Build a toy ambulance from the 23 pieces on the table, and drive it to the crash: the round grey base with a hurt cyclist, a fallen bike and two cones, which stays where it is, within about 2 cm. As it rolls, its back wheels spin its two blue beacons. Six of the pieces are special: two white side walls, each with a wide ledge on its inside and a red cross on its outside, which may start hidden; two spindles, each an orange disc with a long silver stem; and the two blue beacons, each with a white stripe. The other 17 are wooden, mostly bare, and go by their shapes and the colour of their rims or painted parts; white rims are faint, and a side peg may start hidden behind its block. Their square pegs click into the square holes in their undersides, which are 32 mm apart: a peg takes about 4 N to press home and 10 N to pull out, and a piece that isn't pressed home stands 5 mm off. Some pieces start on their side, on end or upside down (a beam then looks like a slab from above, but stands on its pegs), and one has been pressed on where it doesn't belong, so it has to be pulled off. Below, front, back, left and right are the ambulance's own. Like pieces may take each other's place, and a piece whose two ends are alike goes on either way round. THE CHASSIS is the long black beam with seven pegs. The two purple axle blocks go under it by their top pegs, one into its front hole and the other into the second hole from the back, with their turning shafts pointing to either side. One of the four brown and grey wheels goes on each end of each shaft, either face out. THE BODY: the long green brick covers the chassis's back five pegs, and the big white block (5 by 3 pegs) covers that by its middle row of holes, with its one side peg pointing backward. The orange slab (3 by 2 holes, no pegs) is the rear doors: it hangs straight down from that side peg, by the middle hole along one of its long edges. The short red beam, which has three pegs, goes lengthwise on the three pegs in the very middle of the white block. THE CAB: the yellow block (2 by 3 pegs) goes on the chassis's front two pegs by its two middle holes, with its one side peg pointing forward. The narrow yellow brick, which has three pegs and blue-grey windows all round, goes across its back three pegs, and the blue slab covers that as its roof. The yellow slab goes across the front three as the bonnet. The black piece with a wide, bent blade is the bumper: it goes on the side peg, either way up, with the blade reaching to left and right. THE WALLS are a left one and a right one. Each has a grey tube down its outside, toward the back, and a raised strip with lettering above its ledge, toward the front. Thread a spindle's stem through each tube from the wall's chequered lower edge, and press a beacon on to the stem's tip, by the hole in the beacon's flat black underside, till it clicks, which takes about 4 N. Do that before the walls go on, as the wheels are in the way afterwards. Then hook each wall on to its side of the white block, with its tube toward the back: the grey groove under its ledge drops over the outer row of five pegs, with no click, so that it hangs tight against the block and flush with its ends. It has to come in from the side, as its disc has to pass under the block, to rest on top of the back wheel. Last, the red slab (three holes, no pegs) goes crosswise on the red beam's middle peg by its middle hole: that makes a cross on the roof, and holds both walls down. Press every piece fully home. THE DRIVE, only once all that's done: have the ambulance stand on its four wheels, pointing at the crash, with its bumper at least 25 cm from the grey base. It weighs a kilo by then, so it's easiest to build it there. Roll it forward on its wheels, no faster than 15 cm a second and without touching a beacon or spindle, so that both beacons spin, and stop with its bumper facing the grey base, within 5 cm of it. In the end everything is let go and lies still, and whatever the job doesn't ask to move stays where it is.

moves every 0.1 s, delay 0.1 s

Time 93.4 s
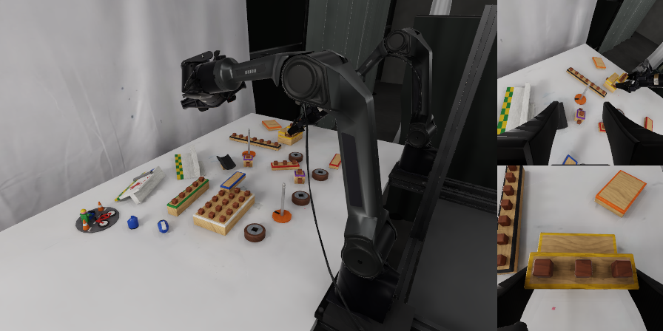C528 R549614538444571543560499580095 L483558452511542590594467504048

hold
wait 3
R497501498
R495501497
R494501496
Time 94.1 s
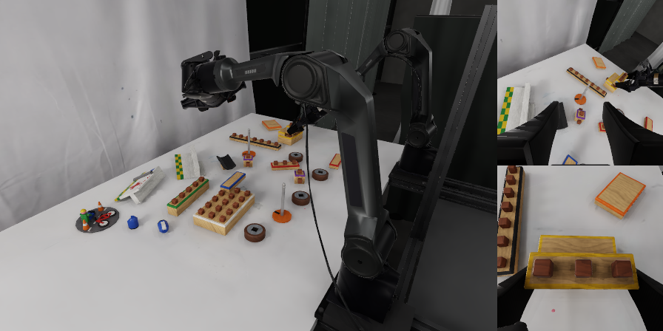C528 R549614538444571543560499580095 L483558452511542590594467504048

R496500497
R497500497
R498500498
R498500498
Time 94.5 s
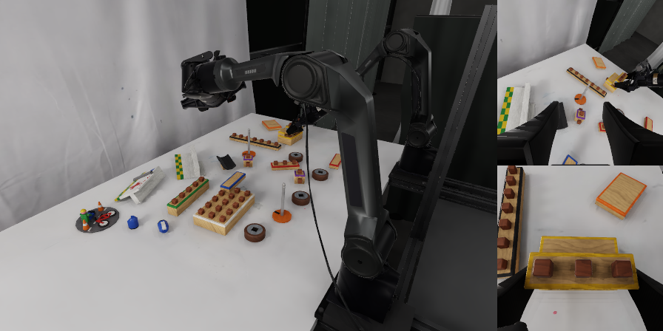C528 R548614538444570543561499580095 L483558452511542590594467504048

R498500498
R498500498
R499500498
hold
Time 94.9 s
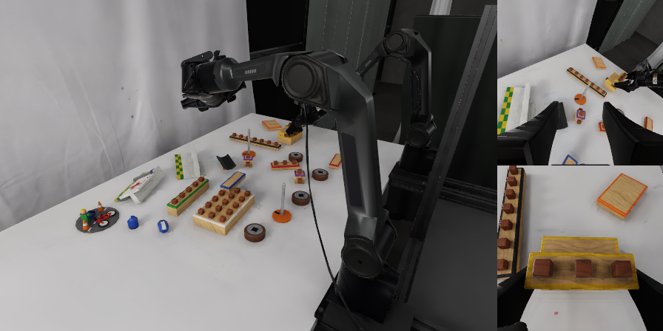C528 R548614538444570543560499580095 L483558452511542590594467504048

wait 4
R500500500
R501503501
R501506501
R502508502
R501506501
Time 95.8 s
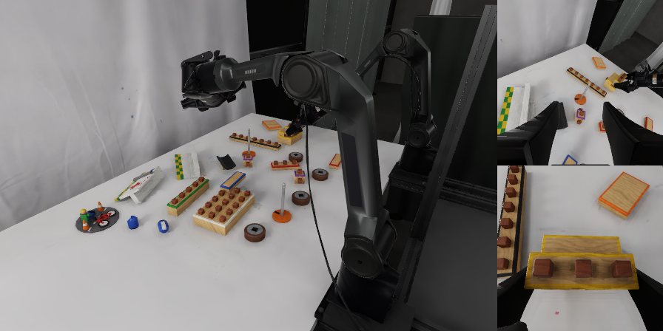C528 R548615537444570543560499580095 L483558452511542590594467504048

R501505501
R502505500
R502504500
R502503500
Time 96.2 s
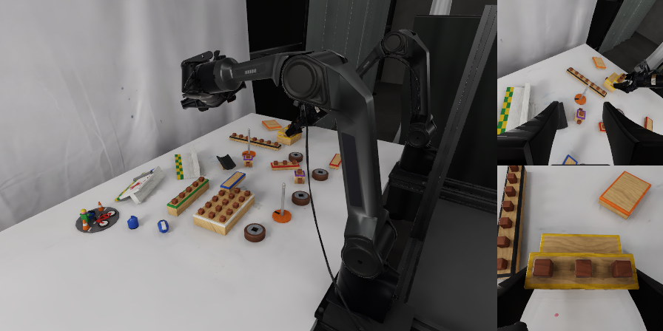C528 R547616537443570543560499580095 L483558452511542590594467504048

R502502500
R502502500
R502502500
R502501500
